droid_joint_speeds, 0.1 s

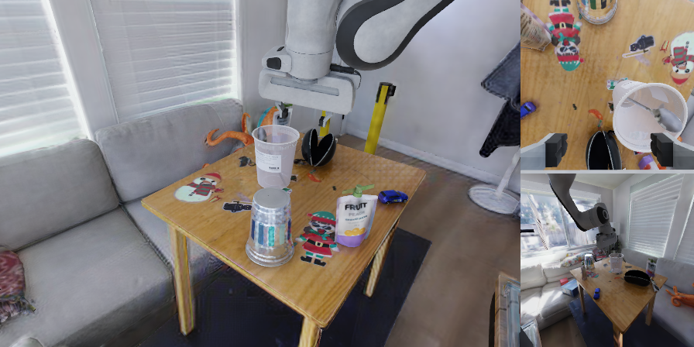R joints -27 22 33 -115 -34 134 -29, 614 17 198, 10 -20 -98, 98 20 6, 76. Camera 332 592 431, 49 -71 -52, -82 -57 1

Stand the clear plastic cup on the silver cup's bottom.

[-0.22, 0.15, 0.15, 0.04, 0.14, 0.03, -0.22, 0.00]
